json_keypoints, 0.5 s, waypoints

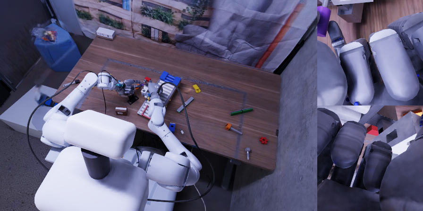R 547 104 86, 20 44 -88, -97 18 -13, 59, tips -56 -130 242, -55 -205 242, -19 -135 144, 4 -133 146, 21 -137 140. L 578 153 94, 35 -93 -9, -7 7 -100, 11, tips -76 156 213, -77 177 215, -35 142 114, -14 142 110, 7 145 107. Camera -170 -242 1221, 48 18 -86, 34 -94 0
{"right": {"points": [523.1, 51.8, 191.2, 585.6, 97.1, 91.1, 508.6, 111.3, 80.6], "thumb": [-56.4, -130.1, 241.7], "index": [-54.6, -205.2, 241.6], "middle": [-18.9, -135.4, 143.6], "ring": [4.3, -132.6, 146.3], "little": [21.1, -136.9, 139.7]}, "left": {"points": [535.5, 264.4, 105.2, 577.0, 153.9, 78.6, 579.0, 151.6, 109.7], "thumb": [-75.8, 155.8, 212.9], "index": [-76.9, 177.2, 214.7], "middle": [-35.1, 141.8, 113.5], "ring": [-13.9, 141.7, 109.6], "little": [7.1, 145.0, 107.1]}}

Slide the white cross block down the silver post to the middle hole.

{"right": {"points": [522.9, 51.8, 191.1, 564.2, 101.2, 88.3, 529.9, 107.5, 83.6], "thumb": [-56.4, -130.0, 241.7], "index": [-54.5, -204.7, 241.6], "middle": [-18.9, -135.4, 143.7]}, "left": {"points": [530.0, 262.2, 105.7, 575.2, 152.7, 84.2, 577.0, 151.4, 104.1], "thumb": [-75.9, 155.5, 213.0], "index": [-76.9, 177.1, 214.7], "middle": [-35.1, 141.7, 113.6]}}
